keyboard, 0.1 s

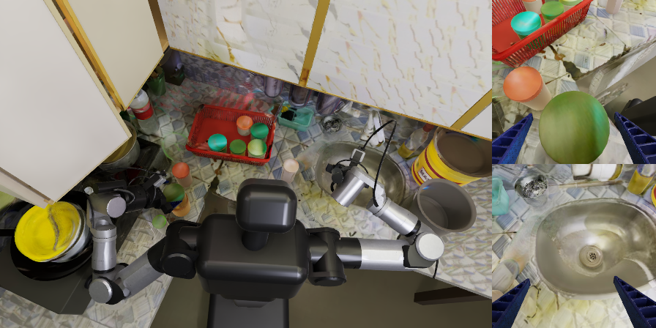R 422 1061 528, 30 73 61, 90 0 -44, 103. L -273 1080 446, 60 66 45, 60 0 -80, 102. Camera 1269, 1 88 47, 100 -1 0

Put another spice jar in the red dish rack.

L> f2 w1
